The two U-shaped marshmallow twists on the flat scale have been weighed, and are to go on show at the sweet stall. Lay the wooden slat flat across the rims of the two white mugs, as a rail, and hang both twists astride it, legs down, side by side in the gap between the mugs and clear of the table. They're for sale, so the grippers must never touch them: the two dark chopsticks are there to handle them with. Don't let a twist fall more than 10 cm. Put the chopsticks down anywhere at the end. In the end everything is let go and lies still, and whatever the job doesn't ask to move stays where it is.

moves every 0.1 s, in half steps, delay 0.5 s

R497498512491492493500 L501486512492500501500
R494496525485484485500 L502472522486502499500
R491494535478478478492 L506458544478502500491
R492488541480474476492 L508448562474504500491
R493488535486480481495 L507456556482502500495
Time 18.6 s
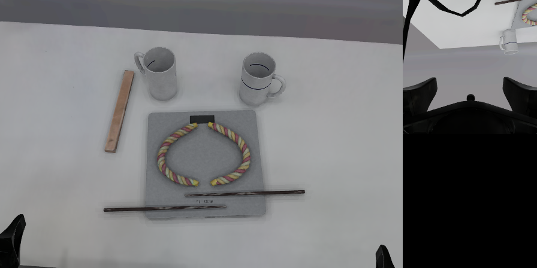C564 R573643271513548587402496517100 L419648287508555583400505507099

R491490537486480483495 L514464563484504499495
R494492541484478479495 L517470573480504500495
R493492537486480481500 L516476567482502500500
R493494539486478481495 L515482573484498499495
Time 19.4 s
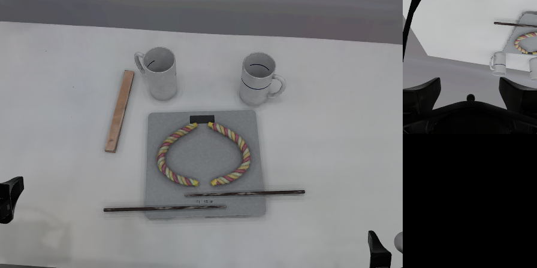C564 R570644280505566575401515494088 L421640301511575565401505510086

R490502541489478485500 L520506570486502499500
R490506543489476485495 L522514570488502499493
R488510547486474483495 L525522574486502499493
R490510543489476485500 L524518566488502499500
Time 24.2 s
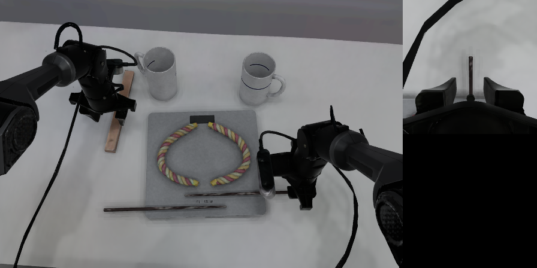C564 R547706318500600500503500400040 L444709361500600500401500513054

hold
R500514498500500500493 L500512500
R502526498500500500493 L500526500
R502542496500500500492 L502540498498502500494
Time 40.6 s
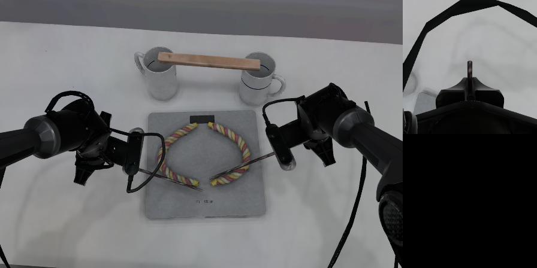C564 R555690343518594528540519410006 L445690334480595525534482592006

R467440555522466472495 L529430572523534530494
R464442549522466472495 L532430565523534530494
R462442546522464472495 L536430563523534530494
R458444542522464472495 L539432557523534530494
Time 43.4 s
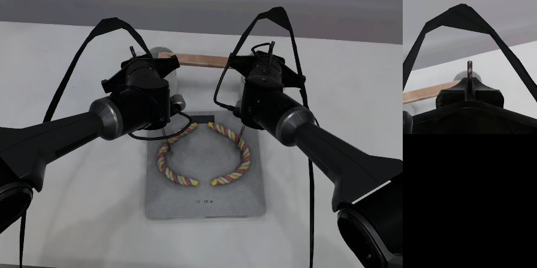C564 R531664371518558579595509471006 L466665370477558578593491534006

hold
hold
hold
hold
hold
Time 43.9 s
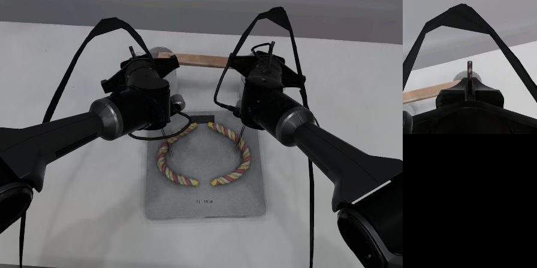C564 R531664371518558579595509471006 L466664370476558578593491535006

hold
R502506500 L500504502
R502514502 L500510502
R502520502 L500518502
R504524502 L500524502
R524520502 L478526500
R546512502 L456526498
R565506504 L441522495
R571496506 L435514496
R571490504 L439510495
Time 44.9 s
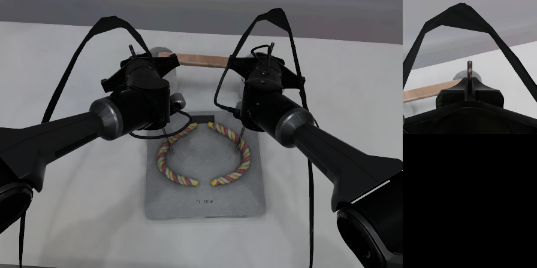C564 R531667371518558579596509472006 L466664370476557579593490535006

R571492504 L437512496
R556492503 L451514494
R540490502 L465514495
R526490502 L481514494
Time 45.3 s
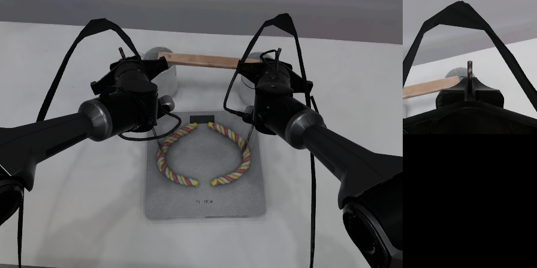C564 R538669371517559579595510472006 L458666370476557579593490536006

R518490502 L491512495
R527480506496512502495 L484504497490492497494
R537472511490520505495 L472494501485484493494
R559476513485532509495 L450498502479474488494
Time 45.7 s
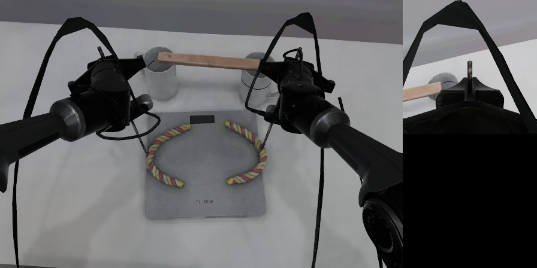C564 R547669372517559579595510472006 L448666370475557579593491536006

R577490509479538514495 L430508500474466484494
R589518502475540516495 L419528493474464482494
R592538496476540518495 L419544487474464480494
R568534496481530516495 L443544487480474484494
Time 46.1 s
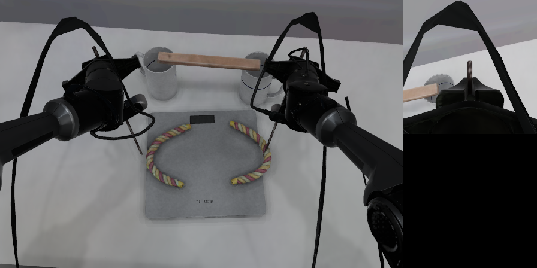C564 R549668372519561577595510469006 L447665371474559577592490538006

R566536492483530516495 L446548485480474484494
R565536490482530518495 L442554481480472482494
R555530491485526515495 L454548484482476484494
R559534487483528516495 L448550479482474484494
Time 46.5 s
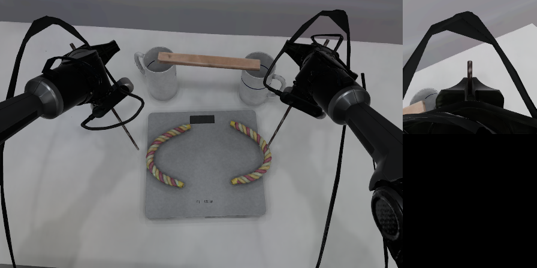C564 R561668374528570565585512449006 L434666371466570563581487557006

R565540482484532518495 L444554475480472482494
R553532485485526515495 L458548478482478484494
R554536479483528516495 L455552472480476484494
R556540473482532518495 L451556466480472482494
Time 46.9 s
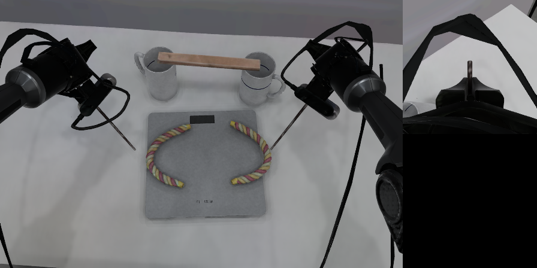C564 R572674372532578553575514435006 L424671369464578552570485570006

R546532478485526515495 L463548471484476483494
R550536471486528517495 L461552465482474482494
R551540465484530518495 L458558458480472480494
R540532472485526515495 L471552462482478484494
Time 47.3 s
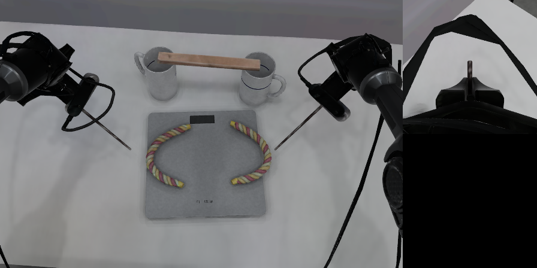C564 R581679370533585541563513424006 L415677366464584540558486580006

R541536468486528517495 L468556455480474482494
R543542460482532520495 L467564445478470478494
R533534467485526515495 L478556452480478482494
R529542463487526517495 L481566445480478482494
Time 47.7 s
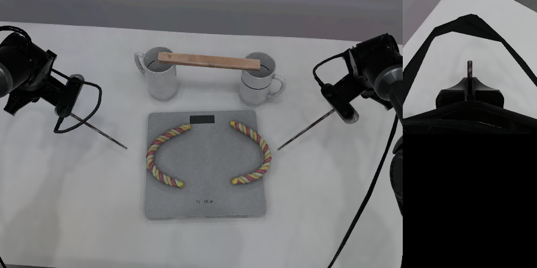C564 R590686365530591528548510413006 L406684361467590528542488590006

R524552460490528519495 L485574443482476480494
R520556458490528519495 L489576445484476479494
R518566452490528521495 L493582446488476477494
R512566455492526521495 L500578452492478479494
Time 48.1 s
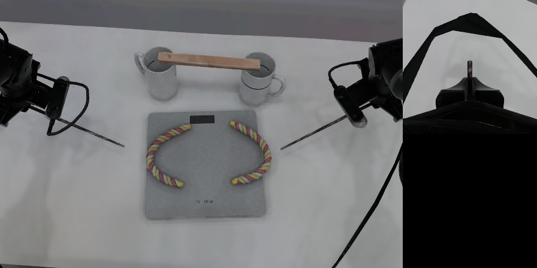C564 R596692360527595517536506407006 L401689356471594517528491596006

R509562461494524519495 L504574457494480480494
R505552469495520516495 L505564461494484482494
R502538478497516512495 L505548471497488486494
R500530482499514510495 L506542475497490488494
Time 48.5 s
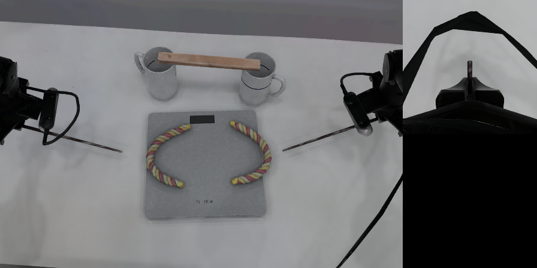C564 R599700353521598508523503403006 L397698348478597506515497599006

R501528484499512508495 L508538477497490490494
R501526484499512508495 L508538477497492490494
R501524486499510508495 L508534477497492490494
R501522486499510508495 L508532479495492490494
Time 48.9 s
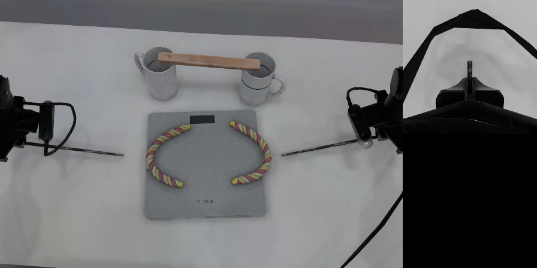C564 R601708347514599503513501401006 L396706343486599502506498600006

R499522488497510508495 L508532479495492492494
R499522486497510508495 L508532479495494492494
R499518488499508506495 L508530479497494492494
R501512490498506504495 L509524483497496494494
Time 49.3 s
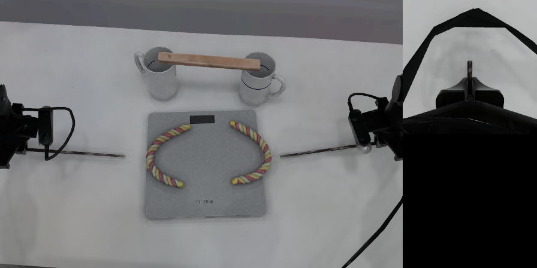C564 R601711345511599502509501400006 L396710340489599502501499600006

R499508494498506504495 L509518485497496494494
R500506496500506504495 L509516487
R500506496500506504495 L509516487
R500506498 L507516487
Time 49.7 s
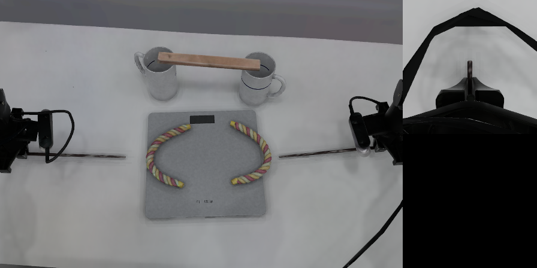C564 R601714344509600500506500400006 L396712339491600500499499600006

R500504498 L507516487
L505512490
L503508494
L502504498
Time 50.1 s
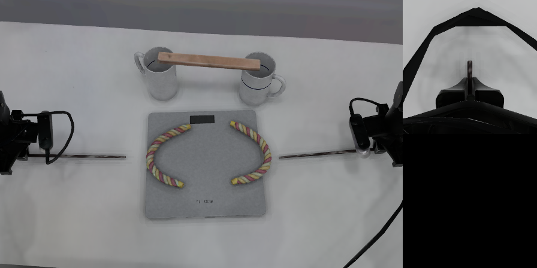C564 R601714343508600500505500400006 L397713339492600500498499600006

hold
hold
hold
L501474510502506504494
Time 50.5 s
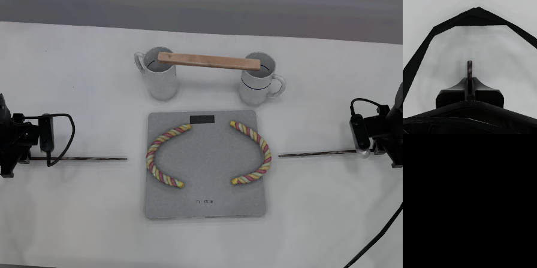C564 R601715343507600500503500400006 L397715337493600499497501600006

L502450520507512507494
L504412542513522515494
L511384557516530521494
L522384570520538526494
L533394573521540528494
L545412572523540530494
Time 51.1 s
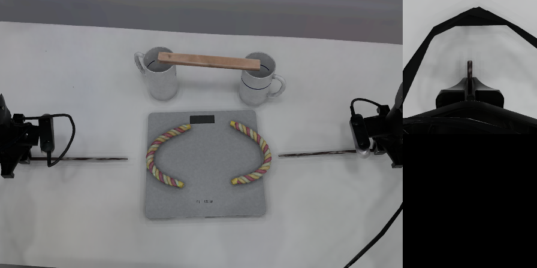C564 R601715343507600500503500400006 L398713338493600501498499600006

L552420570523538530494
L560422567525536530494
L564422565525536528494
L570420560525536528494
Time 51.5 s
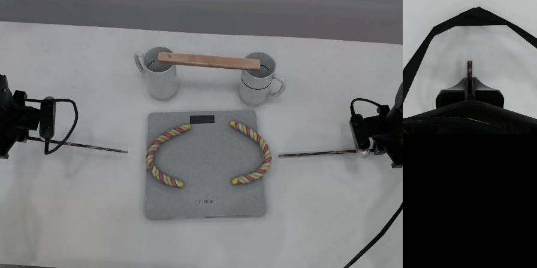C564 R601715343507600500503500400006 L402696349482597514521490597006

L573418558527536528494
L579418553527536528494
L583418549527536528494
L580422541526534526494
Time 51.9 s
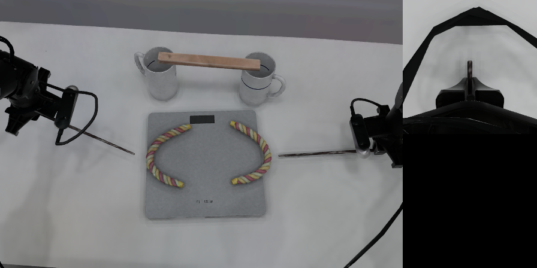C564 R601715343507600500503500400006 L411688358474592528541484590006

L577426535526532524494
L563436528522524520494
L564436524522524518494
L568436522522524520494
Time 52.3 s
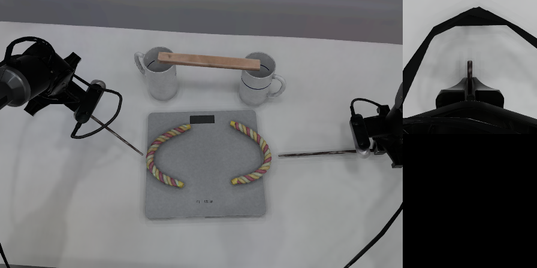C564 R601715343507600500503500400006 L425678365470584545563482576006

L564442518522522518494
L564452514522522516494
L561462511520520516494
L555468509517518514494
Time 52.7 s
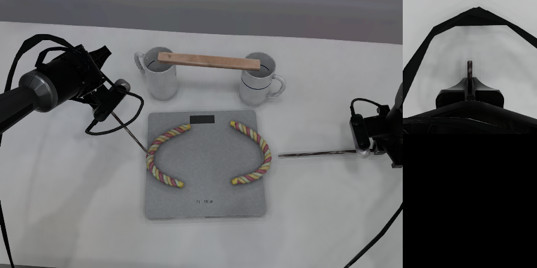C564 R601715343507600500503500400006 L438670369470575559578484560006

L549474508515516513494
L531478507511508509494
L525484506511506507494
L520488504511506507494
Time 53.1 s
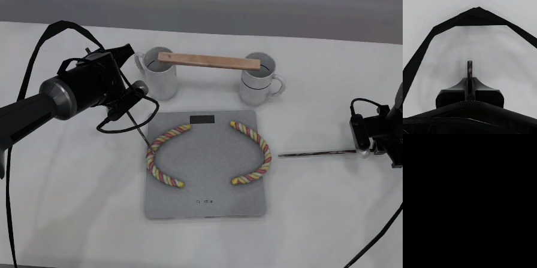C564 R601715343507600500503500400006 L448666371473568568586486549006

L520486504510506505494
L520490502509506505494
L520494500509506505494
L520496500509506505494
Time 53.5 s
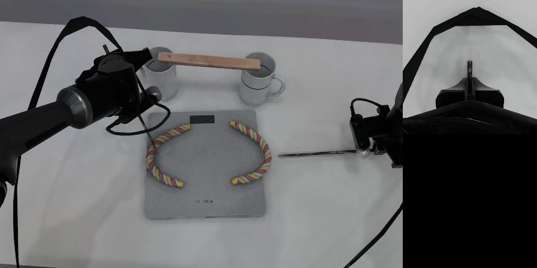C564 R601715343507600500503500400006 L454665371475563573591489541006

L520496502509506505494
L516494503507504505494
L510490503506502503494
L506488503
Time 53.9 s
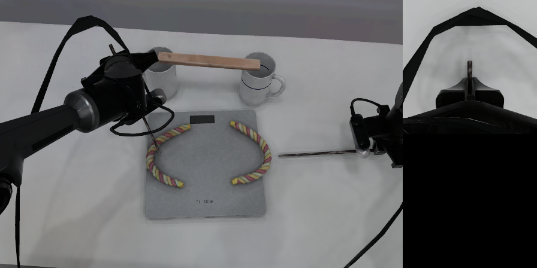C564 R601715343507600500503500400006 L457665371476561576592490538006

L504486504
L502488504
L502488502
L502488502
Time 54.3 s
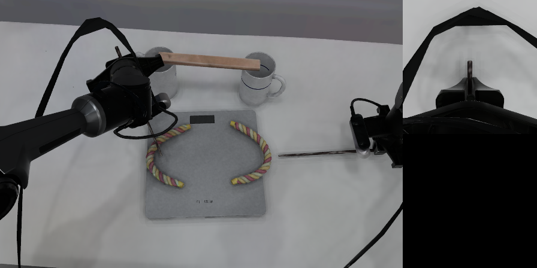C564 R601715343507600500503500400006 L459666371476559577593491536006

L500492502
L500494502
L500496502
L500496502
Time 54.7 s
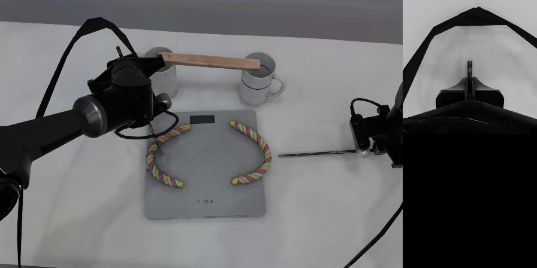C564 R601715343507600500503500400006 L459666371477558578593490535006

hold
hold
hold
hold
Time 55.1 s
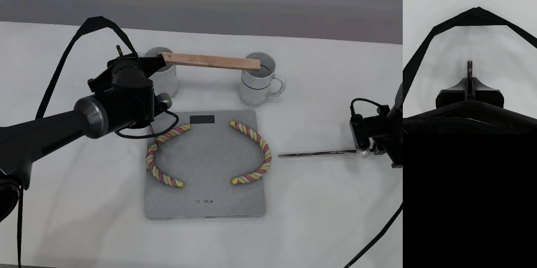C564 R601715343507600500503500400006 L459665371476558578593491535006

hold
L500504502
L500512502
L500518502
L500524502
L480522500
L460520498
L445516495
L437508496
L453504496
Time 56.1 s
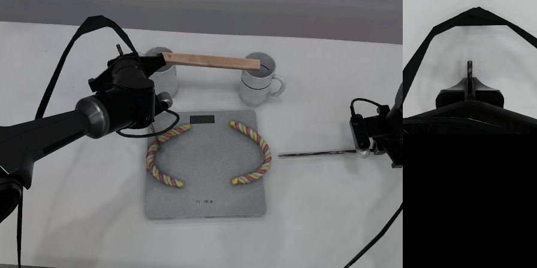C564 R601715343507600500503500400006 L459666372476556579593490536006

L466504497
L478506496
L486506495
L480498500492494497494
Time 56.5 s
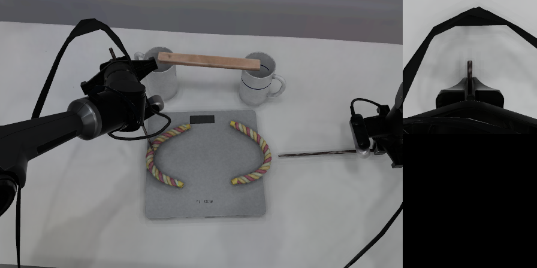C564 R601715343507600500503500400006 L453668371476557579593490536006

L470488503486486495494
L448490507479478490494
L432498506476470484494
L420518501476466482494
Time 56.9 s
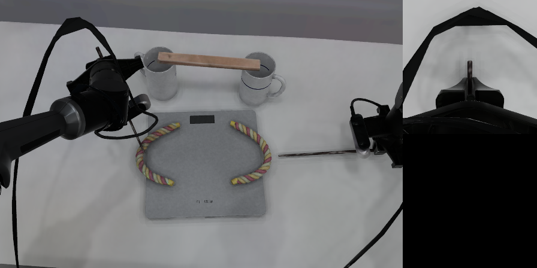C564 R601715343507600500503500400006 L449667372476557579593490536006

L417534495476466480494
L441534493481476486494
L443542491480478484494
L439548489478474482494
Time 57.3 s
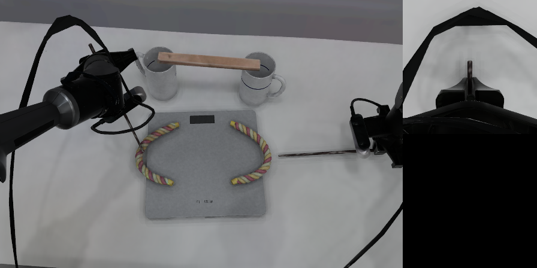C564 R601715343507600500503500400006 L441666373470565569587489548006

L455538490483480486494
L449542487482478484494
L444548481480474482494
L461538485484480483494
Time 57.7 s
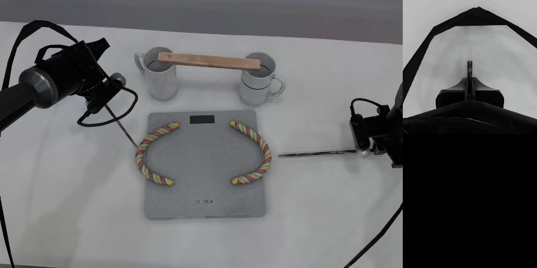C564 R601715343507600500503500400006 L431670373466573559578487561006

L452544480482476484494
L448548475480474482494
L462538479484480483494
L457544474482476482494
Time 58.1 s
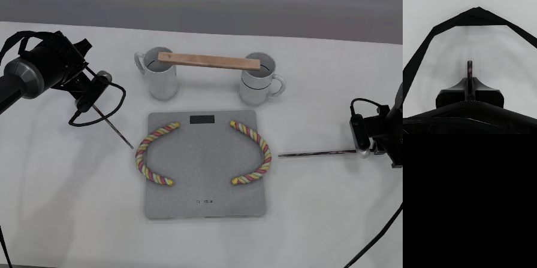C564 R601715343507600500503500400006 L422676372465581547568487572006

L453548470482474480494
L468538477487480485494
L465544469484476483494
L461550463482474480494
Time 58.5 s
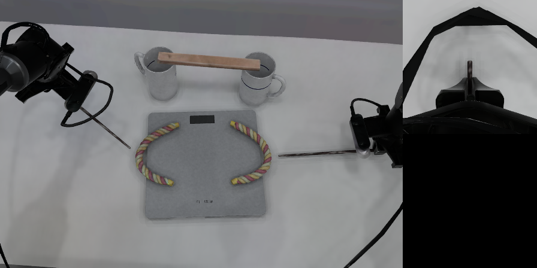C564 R601715343507600500503500400006 L412683368467588533555489583006

L473540470484480483494
L475550466486478481494
L480560462488478479494
L485562463490478479494
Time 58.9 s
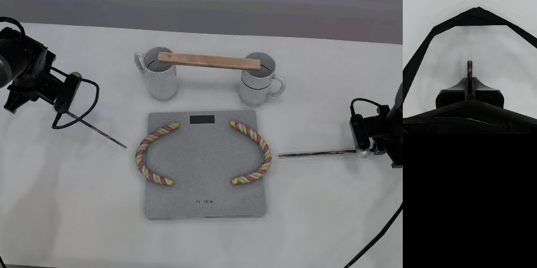C564 R601715343507600500503500400006 L405689364470593522543492590006

L488570459490480479494
L493570463492482481494
L497566464494484482494
L499558470495486484494
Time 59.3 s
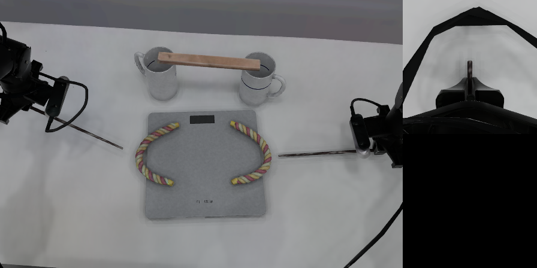C564 R601715343507600500503500400006 L401694359475596512532496595006

L500544476497488486494
L502536480497490488494
L502532482497492490494
L502530482497492490494
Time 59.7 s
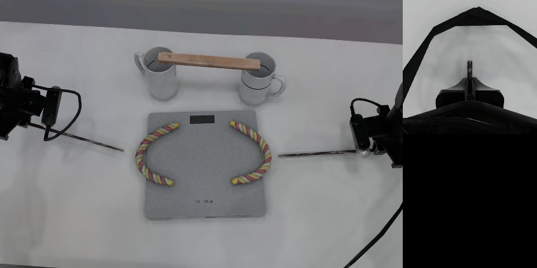C564 R601715343507600500503500400006 L398704353483598505520499598006

L502528482497492490494
L503528484497494492494
L505528484497494492494
L504526482499494492494
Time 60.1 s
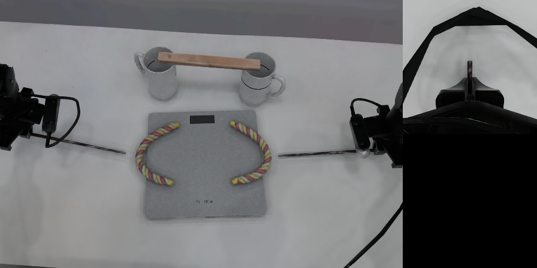C564 R601715343507600500503500400006 L398710350487599502515500599006

L505522486499494492494
L503516488499496494494
L503512492
L503510492
